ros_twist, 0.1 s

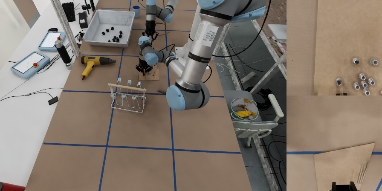R 358 -31 119, 0 56 -83, -100 1 1, 27. L 397 223 27, 0 0 -100, -100 1 0, 8. Camera 377 1111 1000, 2 -57 -82, -100 -3 0

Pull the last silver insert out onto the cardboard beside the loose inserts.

right_twist: {linear: {x: 0.003, y: 0.000, z: 0.001}, angular: {x: 0.00, y: 0.00, z: 0.00}}
right_gripper: {position: 0.000}
left_twist: {linear: {x: 0.003, y: 0.003, z: -0.001}, angular: {x: 0.00, y: 0.00, z: 0.00}}
left_gripper: {position: 0.000}
